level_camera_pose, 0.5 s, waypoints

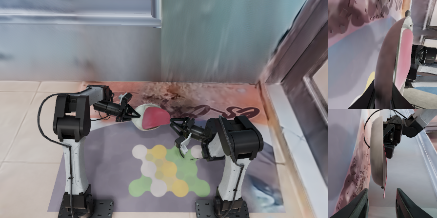R 51 758 444, -89 6 44, -4 -100 5, 36. L -114 782 494, 93 35 -13, 35 -94 -1, 13. Camera 861, 1 82 57, 100 -1 0
R513689361411506544496400505036 L471695374593535487535406499013

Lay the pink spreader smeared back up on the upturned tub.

R508688366412505547497400504036 L471696373593535487535406499000
